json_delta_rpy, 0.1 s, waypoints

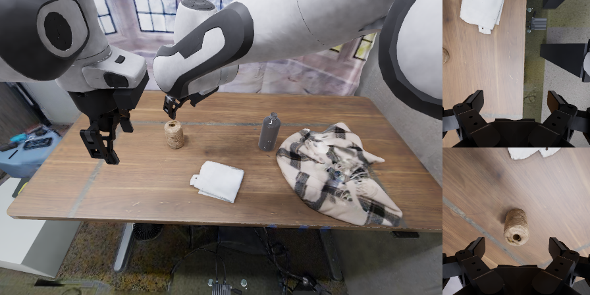R 587 164 215, 20 23 -95, -76 64 0, 85. L 334 250 313, 1 2 -100, -100 1 -1, 85. Camera 27 38 637, 68 0 -73, 1 -100 1

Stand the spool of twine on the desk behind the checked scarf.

{"right": {"position": {"x": 12.7, "y": 17.8, "z": -11.8}, "rotation": {"roll": 0.3, "pitch": -0.3, "yaw": -1.3}}}
